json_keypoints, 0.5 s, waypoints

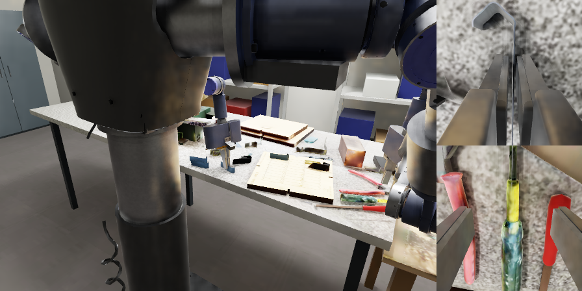R 490 -455 70, 0 7 -100, -89 -46 -3, 47. L 398 79 21, -7 -20 -98, -94 34 0, 5. Camera -393 -412 503, 76 51 -39, 56 -83 1
{"right": {"points": [490.7, -462.7, 189.9, 519.8, -439.5, 71.1, 460.6, -470.1, 69.3]}, "left": {"points": [407.3, 103.1, 138.8, 386.8, 83.5, 21.5, 410.0, 75.2, 21.4]}}

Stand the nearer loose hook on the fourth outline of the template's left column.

{"right": {"points": [490.4, -462.7, 189.6, 519.3, -439.7, 70.8, 460.7, -470.0, 69.0]}, "left": {"points": [407.3, 103.5, 154.9, 388.8, 83.2, 37.6, 408.0, 76.3, 37.6]}}
